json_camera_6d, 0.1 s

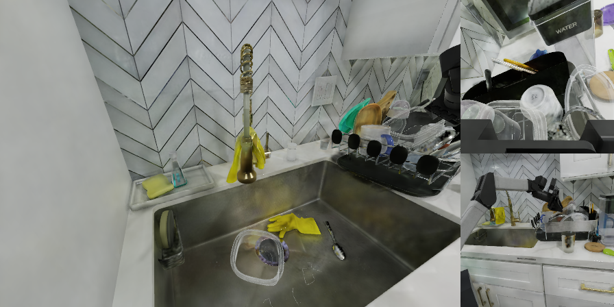R 638 -99 518, 76 13 63, 36 73 -58, 33. Camera 600, -5 -90 -44
{"arm": {"position": [0.638, -0.099, 0.518], "rotation": [0.536, -0.669, -0.514, 0.359, 0.732, -0.579], "gripper": 0.033}}

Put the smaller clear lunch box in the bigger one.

{"arm": {"position": [0.639, -0.081, 0.531], "rotation": [0.538, -0.691, -0.483, 0.364, 0.707, -0.606], "gripper": 0.032}}
